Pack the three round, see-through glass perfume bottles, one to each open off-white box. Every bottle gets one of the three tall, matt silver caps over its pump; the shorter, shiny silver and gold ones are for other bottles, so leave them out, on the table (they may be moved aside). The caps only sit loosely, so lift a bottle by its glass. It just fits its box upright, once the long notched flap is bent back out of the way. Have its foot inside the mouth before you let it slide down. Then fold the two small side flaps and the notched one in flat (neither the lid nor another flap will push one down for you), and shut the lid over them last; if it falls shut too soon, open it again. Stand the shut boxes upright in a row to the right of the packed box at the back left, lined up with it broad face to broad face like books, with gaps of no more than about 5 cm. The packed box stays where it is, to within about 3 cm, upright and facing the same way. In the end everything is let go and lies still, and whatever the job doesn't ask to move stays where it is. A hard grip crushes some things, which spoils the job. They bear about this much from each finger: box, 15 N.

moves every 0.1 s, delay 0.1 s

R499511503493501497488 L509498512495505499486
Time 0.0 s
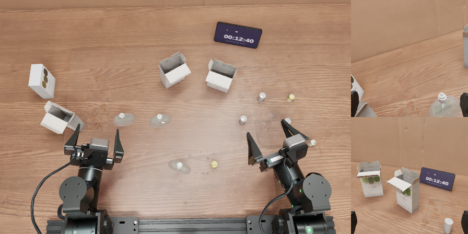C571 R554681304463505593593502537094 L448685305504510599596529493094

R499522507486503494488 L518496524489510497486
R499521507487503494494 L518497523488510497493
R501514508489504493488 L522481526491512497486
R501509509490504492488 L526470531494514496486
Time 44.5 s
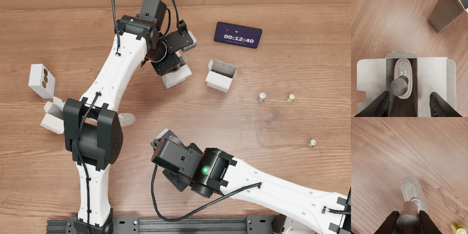C571 R499697284474594523571502571018 L496695356539590517546497411039

R512516498496498497500 L483475492
R509512498497499497500 L488488494
R507507498499499498500 L493502495
R506506499 L496510497496500500500
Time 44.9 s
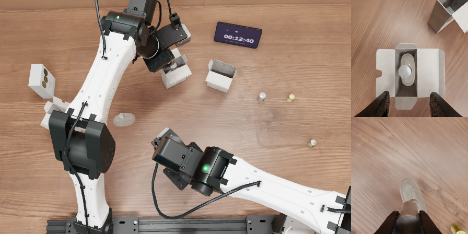C571 R499698285474594523571502571018 L492685354540589523546502411039

R506506499 L496510497496500500500
R506506500 L496509498496499500500
R507506500 L496509498496499501500
R507511500499500497500 L497508500
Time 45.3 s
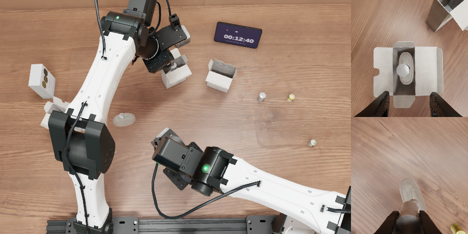C571 R499698285474594523571502571018 L492685354540589521546500411039

R507516499498500497500 L499507501
R507518498498500496500 L499507501
R509520498498500496500 L499507502
R508519498498500497500 L500506502
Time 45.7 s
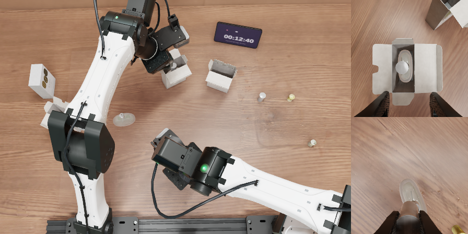C571 R499700285475594523571502571018 L491685353540589521546500411039

R508516498499500497500 L500505501
R508517498499500498500 L501502501
R509520498 L501498501
R511520497498500496500 L501498501
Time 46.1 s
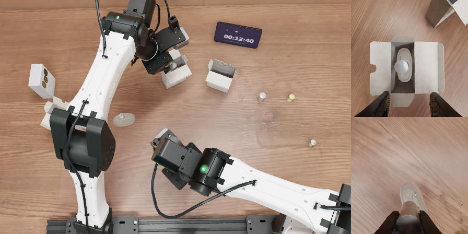C571 R498702285472593524571503571018 L491687353540590519547498412039

R511517496498500496500 L501498501
R513517496497500495500 L501498501
R514517496497500495500 L501498501
R512514496498500495500 L500498501
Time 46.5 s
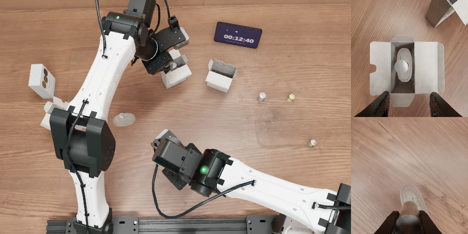C571 R498703285472593524571503571018 L491687353540590519547498412039

R510511497498500496500 L500498501
R507508498 L500498501
R505505499 L500498501
R503503500 L500498501
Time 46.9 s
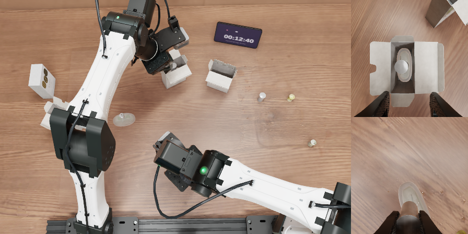C571 R500706284475594523571502571018 L491687353540590519547498412039

R503502500 L500498501
R503502500 L500498501
R502502499
R502502499
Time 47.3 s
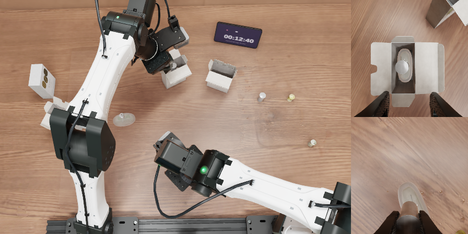C571 R500706285475594523571502571018 L491687354540590519547498412039

R502502499
R501502499
R501502499
R501502499
R501502499
R501502499
R501502499
R501502499
R501502499
R501501499
R498498500
R495494500500500501500
R493492500
R490491501
R488491502
R485489503
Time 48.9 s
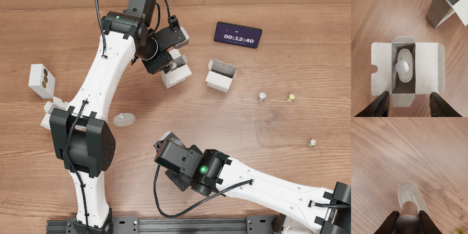C571 R500706285476595522571501571018 L491687354540590519547498412039

R484488503501500503500
R483487504501500504500
R483484504501501504500
R483481504501501504500
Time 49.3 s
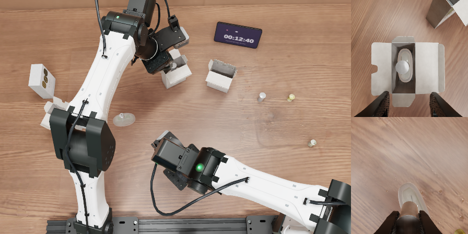C571 R499706285478595521571501571018 L491687354540590519547499412038

R484470503503500506500
R484460503504500509500
R488461501504500509500
R490462500505500510500
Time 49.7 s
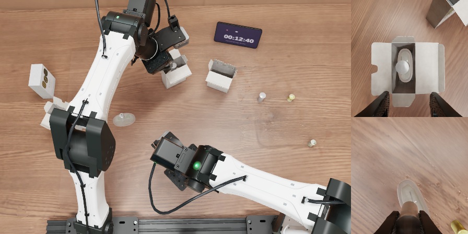C571 R501705284483597519571499571018 L491687354540590519547499412038

R492465499505500511500
R490468499505500510500
R493474498504500509500
R495478497503500507500
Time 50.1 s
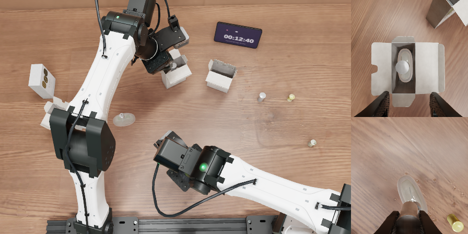C571 R503701283481596520571499571018 L491687354540590519547499412038

R496479496503500507500
R496478497503500508500
R497479496503500508500
R495479497503500508500
